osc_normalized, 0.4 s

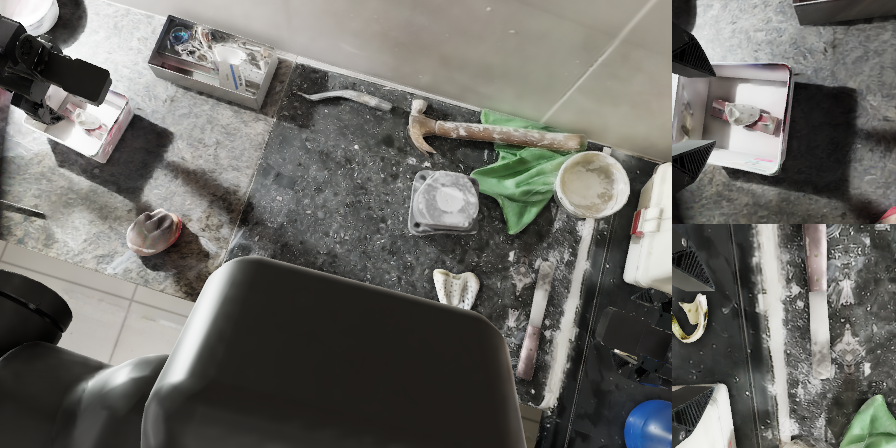R 277 -417 83, 24 5 -97, 97 -4 24, 84. L 339 545 115, 8 15 -99, -100 3 -7, 57. Camera 107 1 977, 20 7 -98, 32 -95 0

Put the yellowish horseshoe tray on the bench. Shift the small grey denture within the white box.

[0.013, -0.301, -0.153, -0.111, 0.270, 0.553, -0.51, -0.010, 0.045, -0.137, 0.062, 0.101, -0.100, -0.01]
